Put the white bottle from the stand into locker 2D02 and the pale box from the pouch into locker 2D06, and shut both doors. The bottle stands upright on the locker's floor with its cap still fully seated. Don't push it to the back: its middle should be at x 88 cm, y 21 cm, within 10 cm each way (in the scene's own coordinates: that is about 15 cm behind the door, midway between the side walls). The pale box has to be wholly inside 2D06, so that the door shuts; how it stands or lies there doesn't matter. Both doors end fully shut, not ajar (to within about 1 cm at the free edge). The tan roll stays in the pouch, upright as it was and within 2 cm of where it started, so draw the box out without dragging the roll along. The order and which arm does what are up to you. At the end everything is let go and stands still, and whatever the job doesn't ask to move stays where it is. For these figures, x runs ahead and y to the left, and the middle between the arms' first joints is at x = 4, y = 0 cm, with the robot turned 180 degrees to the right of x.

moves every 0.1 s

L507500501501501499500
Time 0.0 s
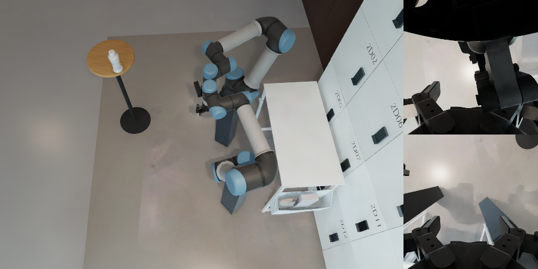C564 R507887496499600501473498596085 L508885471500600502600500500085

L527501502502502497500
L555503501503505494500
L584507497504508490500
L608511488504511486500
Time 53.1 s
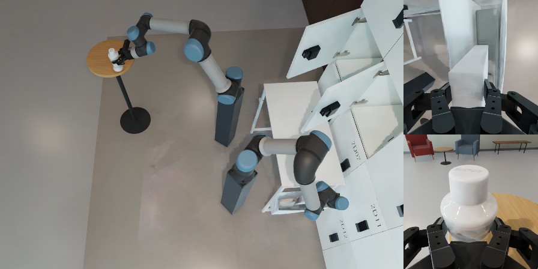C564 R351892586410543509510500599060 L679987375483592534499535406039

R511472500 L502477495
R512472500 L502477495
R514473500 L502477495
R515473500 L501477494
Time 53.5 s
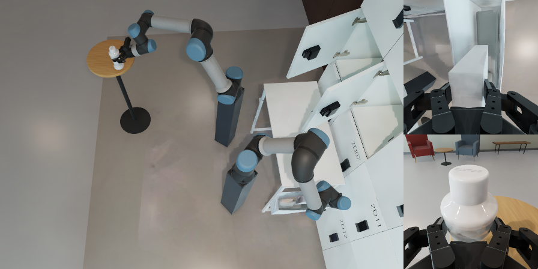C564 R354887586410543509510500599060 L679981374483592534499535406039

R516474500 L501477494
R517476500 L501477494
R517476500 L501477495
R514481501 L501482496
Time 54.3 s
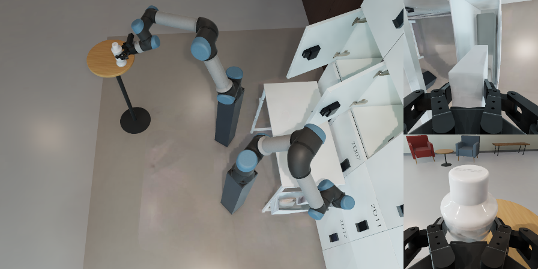C564 R361878585410543509510500599060 L680972372484593533500534406039

R521482499 L500478495497500500490
R522482499 L500477494497500500490
R522482499 L500477495497500500490
R522482499 L501477495497500500490
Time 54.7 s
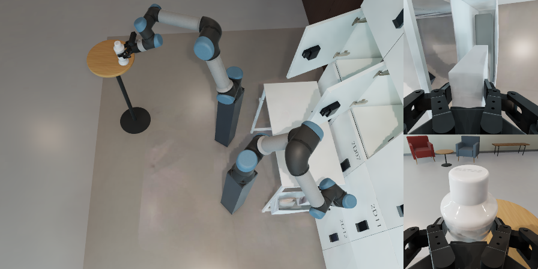C564 R366875584410543509510500599060 L680966370484594531500531405039

R523483499 L501477495496500500490
R523484499 L501477495495500500490
R524485499 L501477495494500500490
R524486499 L501477495494500500490
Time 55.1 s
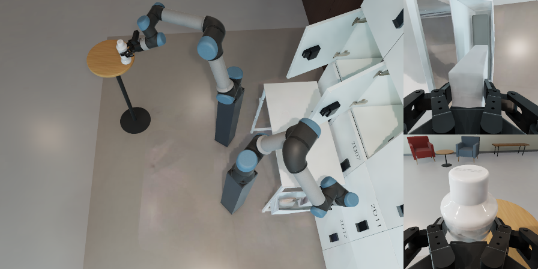C564 R371872584410543509510500599060 L680961369484595528499528404039

R525487499 L501477496493500500490
R525487499 L501477496493500500490
R525487499 L501477496493500500490
R524487499 L501477496493500500490
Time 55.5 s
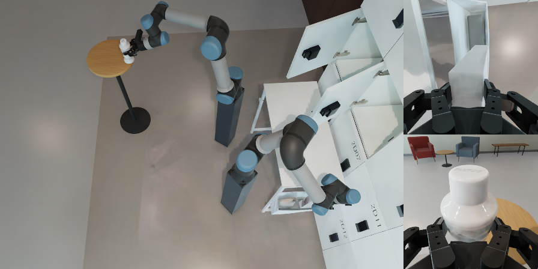C564 R376869583410543509510500599060 L680955367484596522499522403039

R519489500 L501482497495500500490
R518491500 L501483498496500500490
R518492500 L501484498496500500490
R518493500 L501484498497500500490
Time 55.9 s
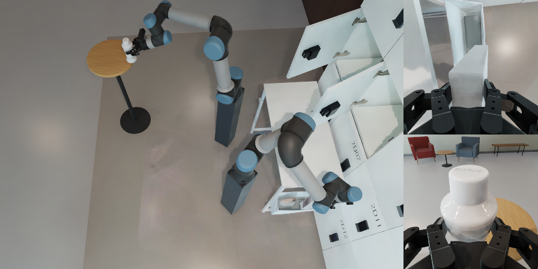C564 R380867583410543509510500599060 L680951366484597518499518402039

R518494499 L501485498497500500490
R517494499 L501486499497499500490
R516494499 L501487499
R515495500 L501488499497499500490
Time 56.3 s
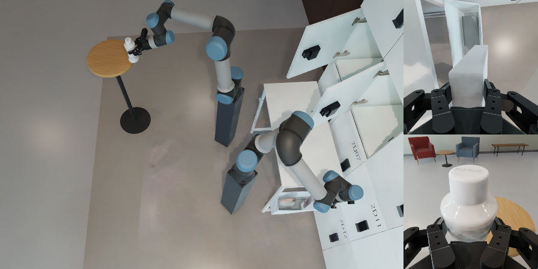C564 R384866583410543509510500599060 L680948365484597516499516401039

R513495500 L501489499
R512495500 L501490500
R511496500 L501491500498500500490
R510496500 L501492500
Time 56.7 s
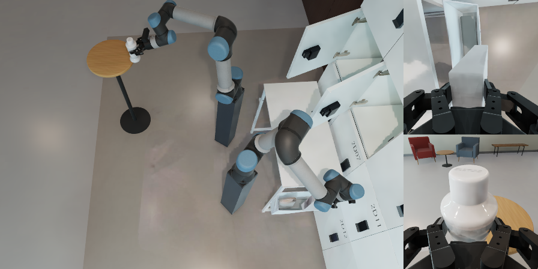C564 R386866582410543509510500599060 L680945364484598514499514401039

R510496500 L501492500
R509496500 L501493500
R507496501 L501495501499500500490
R507497501 L501495501
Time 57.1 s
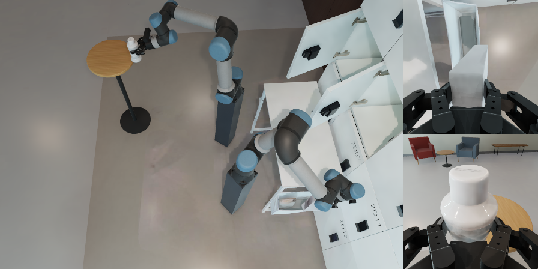C564 R388865582410543509510500599060 L680944364484598514499514401039

R506497501 L501496501
R506497501 L501496501
R506497500 L501496501
R506497500 L501496501
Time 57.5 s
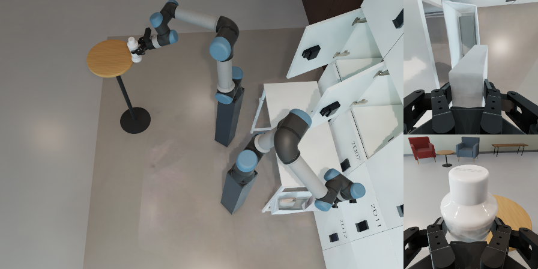C564 R389865582410543509510500599060 L680943364484598513499513401039

R506497500 L501495501
R506498500 L501495501
R506498500 L501495501
R506498501 L501496500
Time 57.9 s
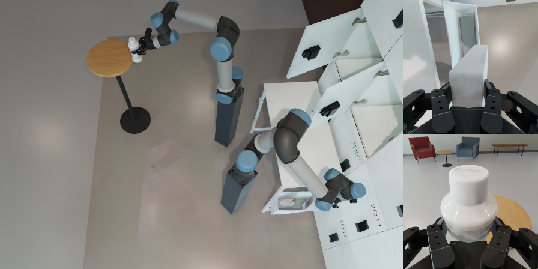C564 R390865582410543509510500599060 L680942364484598513499513401039

R506497501 L501496500
R506497501 L501496500499500500490
R506497501 L501496500
R505497500 L501497500
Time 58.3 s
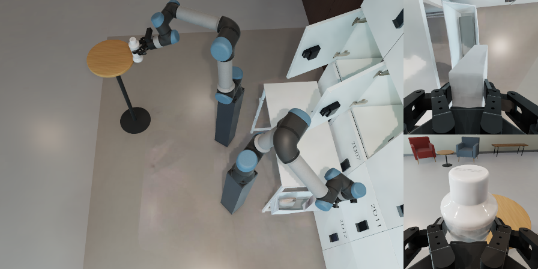C564 R391865582410543509510500599060 L680941364484598513499513401039

R504498500 L501498501
R503498501 L501499501
R503498501 L501499502
R502498501 L501499502
R502498501
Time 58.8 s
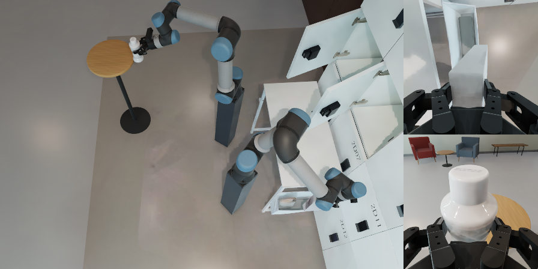C564 R392865582410543509510500599060 L680941364484598512499512401039

R501498501
hold
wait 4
R501500493
R505497475500497499490
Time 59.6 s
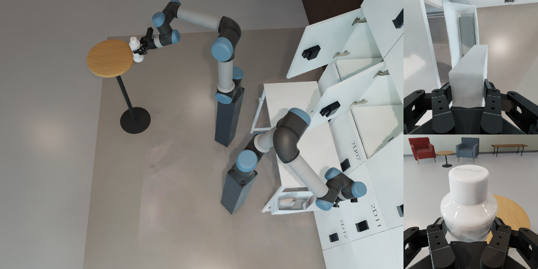C564 R392864582410543509510500599060 L680940364484598512499512401039

R512494447499494499490
R523490415499490498490
R537487383498487497490
R533489401499489497490
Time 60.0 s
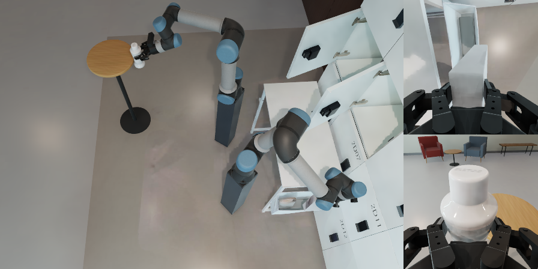C564 R396862565410544503503501600060 L680940364484598512499512401039

R548487383499486496490
R567485369499483496490
R558488393499486497490
R579486379499483496490
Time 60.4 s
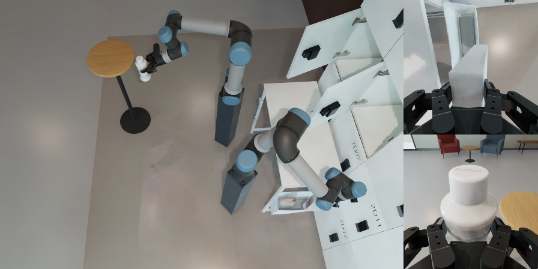C564 R409859536412546491491502600060 L680940364484598512499512401039

R562490412499488497490
R585488399500485496490
R568491425500488497490
R593490413500485497490
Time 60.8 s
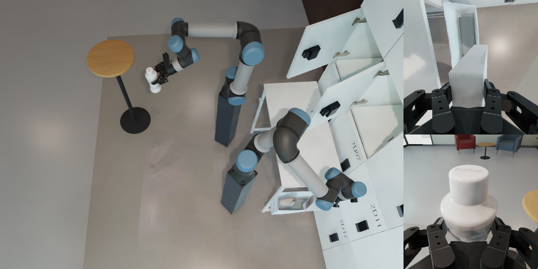C564 R426856513415549481480502598060 L680940364484598512499512401039

R617488408500481497490
R599491427500484497490
R618490428501482497490
R628490437501481497490
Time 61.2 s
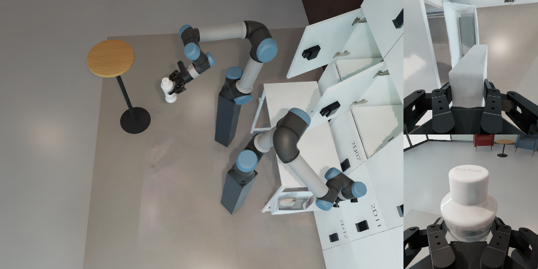C564 R451853494419551469466503594060 L680940364484598512499512401039

R604493453501485498490
R613493461502484498490
R614494471502483498490
R615494479502483498490
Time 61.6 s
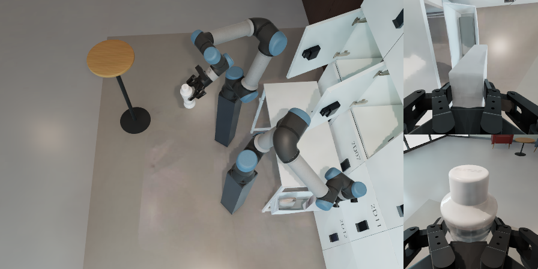C564 R479851483425553459453502588060 L680940364484598512499512401039

R609495487502483498490
R593496494501486499490
R569498499501489499490
R545499501501493499490
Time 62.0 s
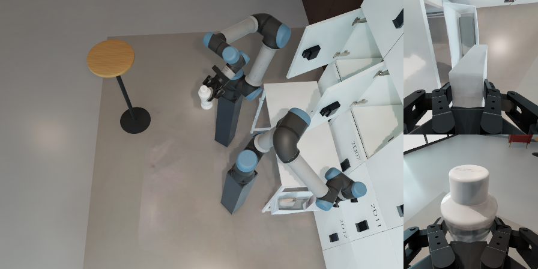C564 R502850480432554451443502582060 L680940364484598512499512401038

R526500501500496499490
R513501501
R506501500
R503501500
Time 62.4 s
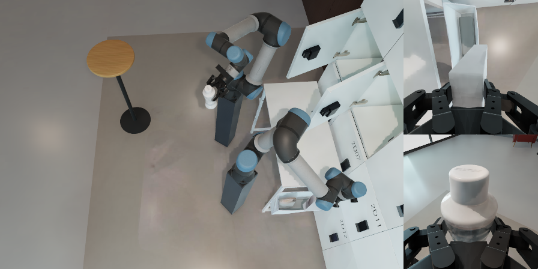C564 R506850480433554449441502580060 L680940364484598512499512401038

hold
hold
R505501496500498500490
R516501486501492500490
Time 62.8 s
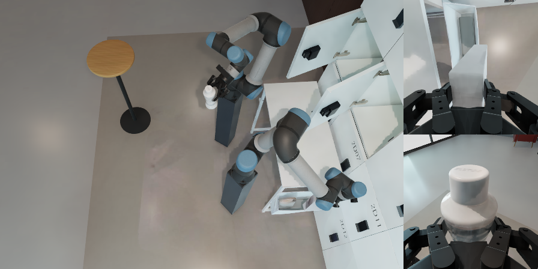C564 R507850480434554449440502580060 L680940364484598512499512401038

R535501472501483500490
R560502456500472500490
R589501442500461500490
R621501435499450500490
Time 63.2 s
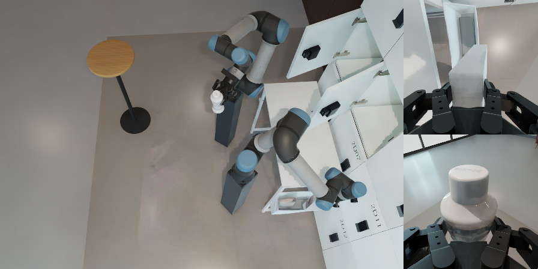C564 R520851471446555436425502566060 L680940364484598512499512401038

R602500448499459500490
R625499452499452500490
R649498462498445500490
R624498473499455500490
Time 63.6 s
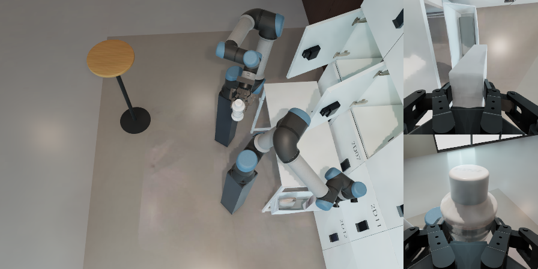C564 R550851458475554420405503531060 L680940364484598512499512401038

R650497484498447500490
R613497493498461500490
R640496507497452500490
R607496509497464500490
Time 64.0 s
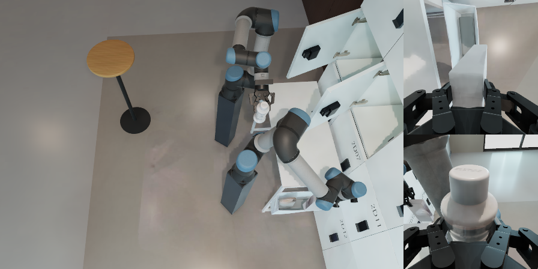C564 R582851456508553416400504493060 L680940364484598512499512401038

R636495526496454500490
R604496524497464500490
R630494544496454499490
R599495537497465499490
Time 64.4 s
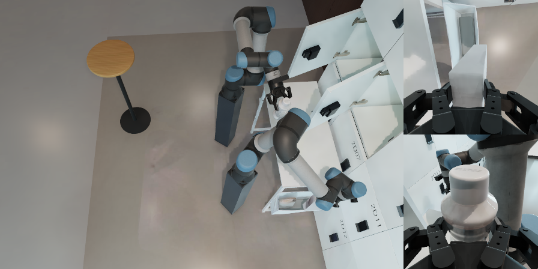C564 R611850462536551422408503460060 L680940364484598512499512401038

R619493558495456498490
R629492579494451498490
R605493568495459498490
R607492584495456498490
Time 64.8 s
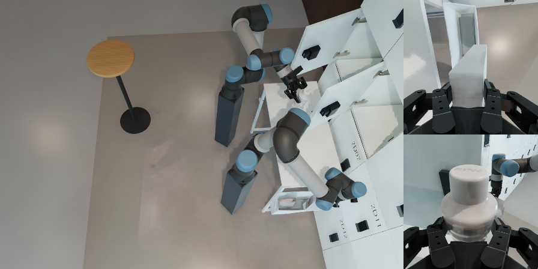C564 R639849478563548438429503430060 L680940364484598512499512401038

R599492592495457497490
R575493574496466497490
R569493577496467497490
R556494569496472497490
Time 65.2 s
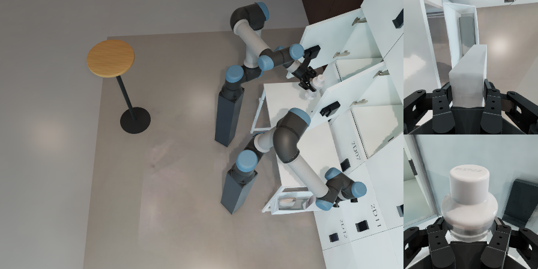C564 R659847497580545459454502411060 L680940364484598512499512401038

R544495557497477498490
R530496540498484498490
R518497524498490499490
R509498512499495499490
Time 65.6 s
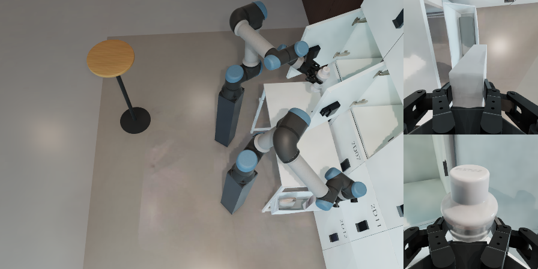C564 R668846509586543471468501405060 L680940364484598512499512401038

R505498504
R502498501
R501499499
R501499499
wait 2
L504491504499500498490
L515466517497500492490
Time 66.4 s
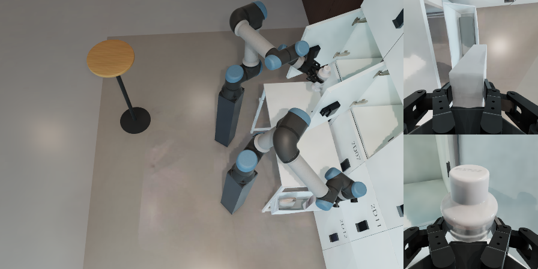C564 R669846510586542473470500405060 L681940364484598512499512401038

L527429538495500484490
L537387566494500474490
L531399559495500477490
L528372581496499470490
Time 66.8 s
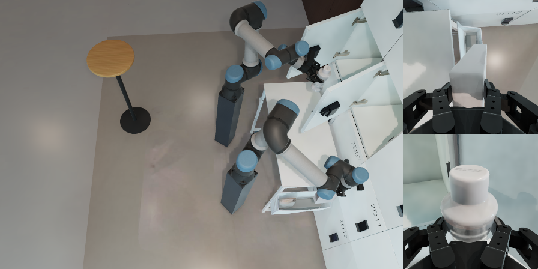C564 R669846510586542473470500405060 L688920375500600508500508400038

L518402564497499477490
L510377584498498471490
L505405566499498478490
L495383585501497472490
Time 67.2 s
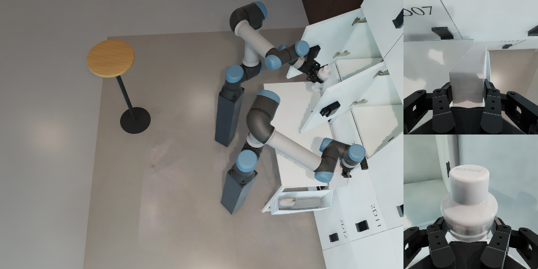C564 R669846510586542472470500405060 L691894392521598506503506400038

L493410566501497479490
L483396579502496475490
L475397580503495476490
L478419564503496481490
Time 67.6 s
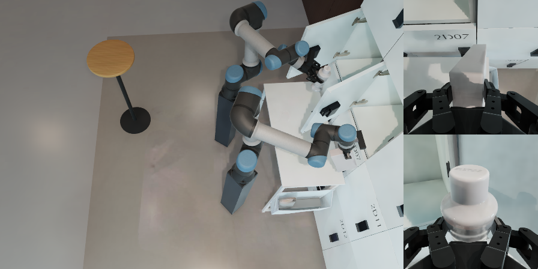C564 R669846510586542472470500405060 L688871410539592508507506400038

L479433553503496484490
L485457534502497490490
L490473521501498494490
L494485512500499496490
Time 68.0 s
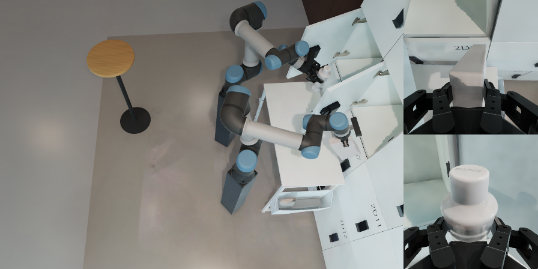C564 R669846510586542472470500405060 L685859420548587511510507401038

L497491507
L498494504
L499496503
L499498502
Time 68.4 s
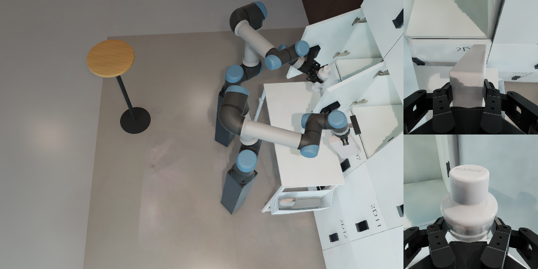C564 R669846510586542472470500405060 L684857421549586511510507401038

hold
hold
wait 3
R505502502500498500490 L504501502501499498490
R510504504500497500490 L509501504501498494490
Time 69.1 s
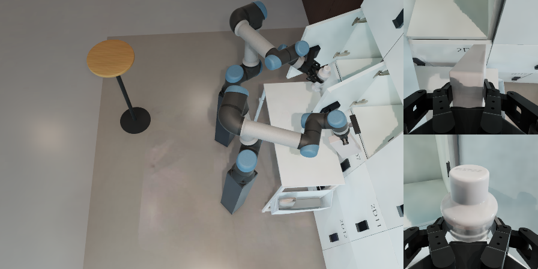C564 R669846510586542473470500405060 L684857421550586511510507401038

R515507506500495500490 L513501507502498491490
R519508507500494500490 L515501508502497489490
R517507505500495500490 L513501507501498491490
R518507506500495500490 L513501507501498491490
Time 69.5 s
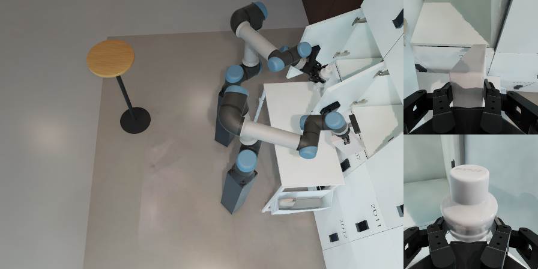C564 R672848511587542476474500404060 L687857423556582513513507401038

R518507506500495500490 L513501508501498490490
R520508506499494500490 L515501509502497489490
R521508507499494500490 L516501510502497488490
R518507505499495500490 L513501508502497491490
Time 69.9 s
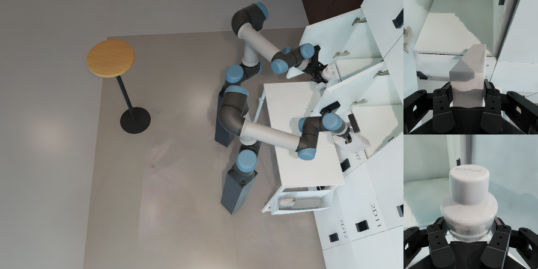C564 R677850513588543480478500403060 L691857425563576515515507401038

R518507506500495500490 L514501508501497491490
R519507506500495500490 L514501509501497490490
R520508507500494500490 L515502509501497489490
R521508507500493500490 L516502510502497488490
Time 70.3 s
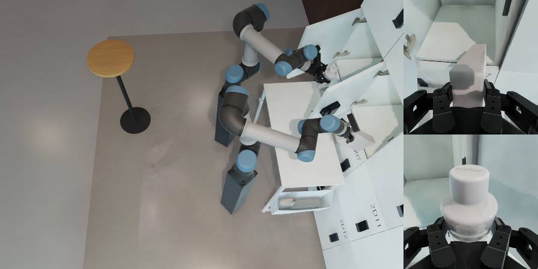C564 R681852515589543484482500402060 L694857427569570517518506402038

R517507506500495500490 L513502508502498491490
R518507506500494500490 L514502508502498491490
R519507506499495500490 L514503508501498492490
R520508507499494499490 L516504508501498492490
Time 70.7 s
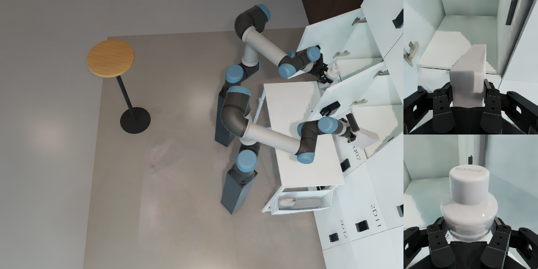C564 R685854516590543488486500401060 L697857429574564519520505402038

R522508507499494499490 L517504509501498491490
R522509507500493499490 L517505509502498491490
R523509508500493500490 L517505509502498491490
R519507506500494500490 L514504507502498492490
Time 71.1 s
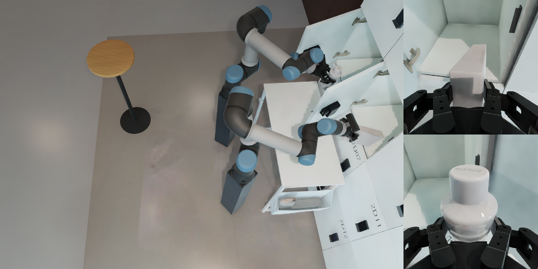C564 R690856518590542492491500400060 L701858431579558521522505403038

R519507506500495500490 L514505507501498493490
R519507507500495500490 L515505507501498493490
R520507507500495500490 L516506507501499494490
R521508508500495500490 L517507507501499493490
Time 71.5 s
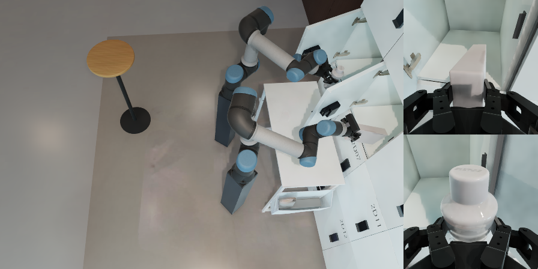C564 R694858520590543496495501400060 L705859432582553522524504403038

R522508508499495500490 L517507507501499493490
R523508509499495500490 L517507507501499493490
R523508509499495500490 L517507507502499493490
R523508509500495500490 L517508507502499493490
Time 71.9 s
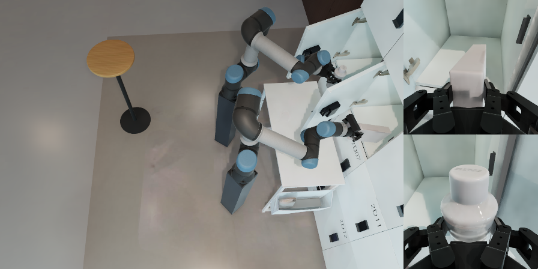C564 R699860522590543500499500400060 L709860434585548523525503403038

R519507507500496500490 L514507506501499495490
R519507507500496500490 L514507506501499495490
R520507507500496499490 L515507505501499496490
R521507508500496499490 L516508505501499496490
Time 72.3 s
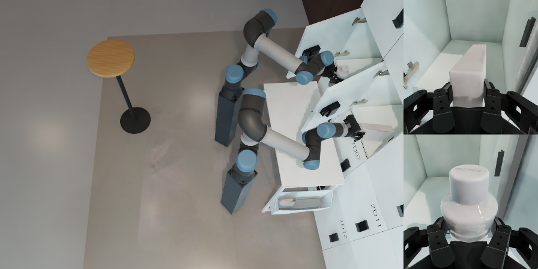C564 R704861524590543503503500400060 L712862435587544524526503403038

R522507509500496499490 L517509506501499495490
R523507509500496500490 L517508506501499495490
R523507510500496500490 L517508506501499495490
R523507509500497500490 L518507506501500495490
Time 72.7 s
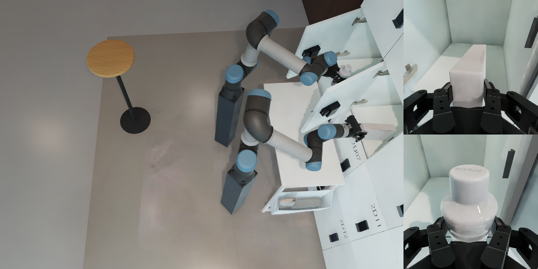C564 R709863527590542506506500400060 L716864437588540525526503404038

R523507509500497500490 L518507506502500495490
R519506507 L515505504501500496490
R519506508 L515506504501500496490
R519506508500498500490 L515506504501500496490
